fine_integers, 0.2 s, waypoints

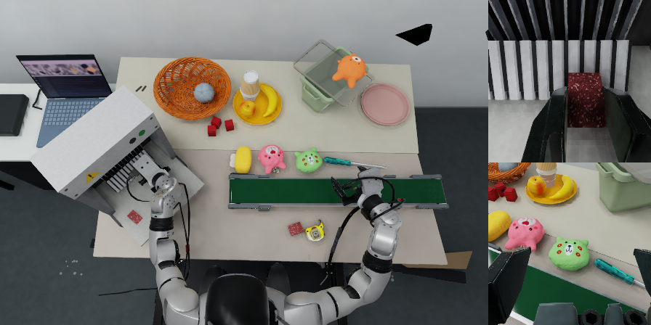R 351 -293 226, 84 34 -43, 38 -93 -1, 82. L 412 314 113, 58 63 -51, 73 -68 -1, 25. Camera 79 -5 1034, 36 0 -93, 0 -100 0
35088,-29258,22563,-24470,-4748,-15432,8180,41231,31378,11321,-22277,-9708,-12626,2549

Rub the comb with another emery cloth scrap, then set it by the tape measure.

35083,-29251,22554,-24468,-4748,-15431,8180,38608,33474,11493,-22278,-9616,-12564,0
